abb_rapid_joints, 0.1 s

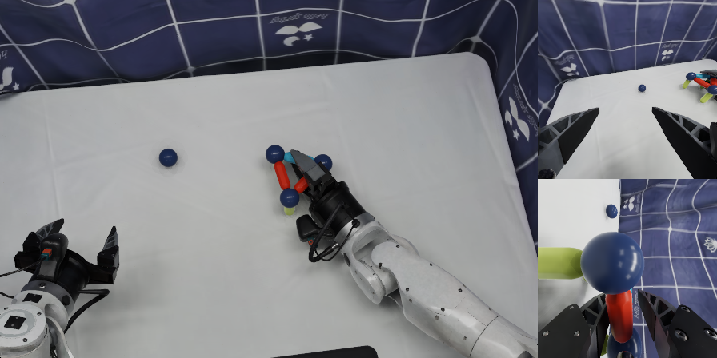R joints -82 -53 42 -90 -56 10 -18, 484 -60 73, 86 50 -8, 7 4 100, 30. L joints 114 -83 -124 -134 11 49 -56, 360 296 163, 79 -23 -57, -28 -96 0, 80. Camera 19 42 1229, 35 -4 -94, -11 -99 0
T_ROB_R: MoveAbsJ [-81.8,-53.3,41.7,-90.0,-55.5,9.7,-18.1], vmax, fine, tool0;
T_ROB_R: g_MoveTo 30.4;
T_ROB_L: MoveAbsJ [113.5,-82.5,-123.6,-133.8,10.9,48.9,-55.6], vmax, fine, tool0;
T_ROB_L: g_MoveTo 79.6;

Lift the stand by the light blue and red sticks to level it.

T_ROB_R: MoveAbsJ [-81.8,-53.3,41.7,-90.0,-55.5,9.7,-18.2], vmax, fine, tool0;
T_ROB_R: g_MoveTo 33.2;
